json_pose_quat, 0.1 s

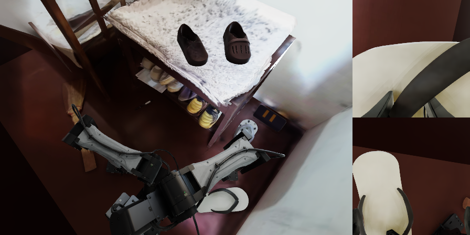R -224 110 337, -38 55 -74, 56 78 29, 97. L -169 78 161, -58 14 -80, -73 36 59, 30. Camera -154 -14 871, 47 1 -88, 6 -100 2
{"right": {"position": [-0.224, 0.110, 0.337], "rotation": [0.273, -0.240, -0.902, -0.234], "gripper": 0.097}, "left": {"position": [-0.169, 0.078, 0.161], "rotation": [0.218, 0.520, -0.794, -0.228], "gripper": 0.030}}

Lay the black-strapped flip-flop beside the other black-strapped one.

{"right": {"position": [-0.243, 0.114, 0.308], "rotation": [0.263, -0.247, -0.915, -0.182], "gripper": 0.098}, "left": {"rotation": [0.219, 0.519, -0.794, -0.228], "gripper": 0.000}}
